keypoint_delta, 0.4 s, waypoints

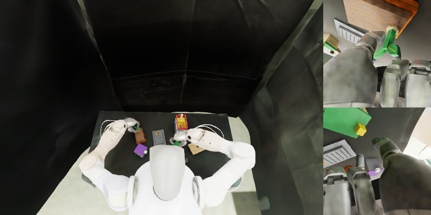R 97 1240 480, -20 96 -18, 71 2 -70, 31, tips -47 -77 199, -43 -115 198, -22 -78 97, -3 -80 91, 16 -85 80. L -215 1276 638, 27 96 -3, 21 -3 98, 25, tips -43 79 195, -41 112 194, -25 78 97, -3 80 93, 15 86 83. Camera 1352, -1 83 56, 100 1 0

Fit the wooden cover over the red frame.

R499500500498501503505501497t500500500i500501500 L499480500503500504501500496r500500500
